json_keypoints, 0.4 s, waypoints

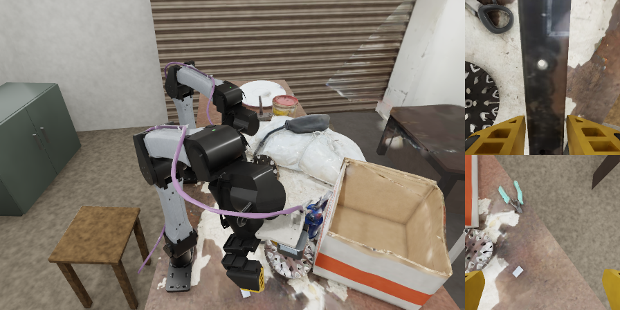R 214 -452 331, 43 -24 -87, -49 -87 0, 92. L 163 23 191, -2 -15 -99, -96 -26 6, 29. Camera 130 -753 798, 4 81 -59, 100 -5 0
{"right": {"points": [163.2, -423.0, 435.6, 242.1, -403.2, 331.2, 186.7, -500.4, 330.8]}, "left": {"points": [165.8, 41.7, 309.3, 139.4, 17.0, 192.3, 186.4, 29.6, 189.2]}}

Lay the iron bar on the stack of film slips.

{"right": {"points": [163.2, -423.0, 435.6, 242.3, -402.8, 331.2, 186.5, -500.7, 330.7]}, "left": {"points": [154.1, -129.3, 293.4, 154.2, -164.3, 178.2, 173.3, -158.4, 178.1]}}
